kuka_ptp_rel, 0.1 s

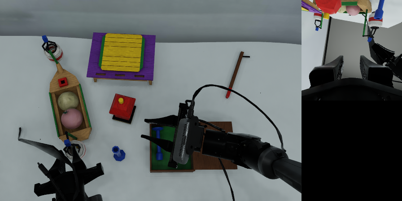R joints 20 116 -50 -62 -64 13, 319 30 196, 19 96 -19, -97 15 -19, 30. L joints -63 95 -21 84 62 24, 254 215 170, 82 31 -49, 37 -93 1, 25. Camera 163 18 791, 36 2 -93, 6 -100 0

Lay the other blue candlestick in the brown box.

R: PTP_REL {A1 0.65, A2 2.15, A3 -0.53, A4 -0.02, A5 0.09, A6 0.02}
R: GRIP(30.1)
L: GRIP(26.2)
